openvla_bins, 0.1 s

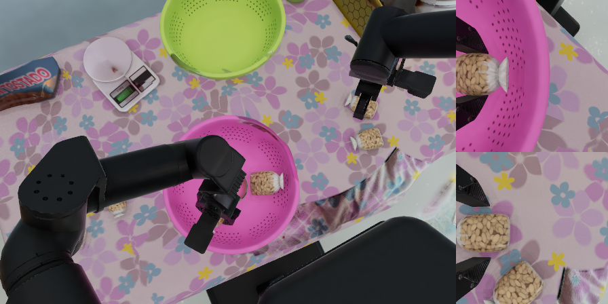R 391 -137 961, 23 28 93, -43 89 -16, 73. L -34 165 892, -11 38 92, -89 -45 8, 57. Camera 951, 0 -18 -98

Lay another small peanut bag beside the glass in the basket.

128 128 131 128 128 128 174 128 128 130 128 128 128 115
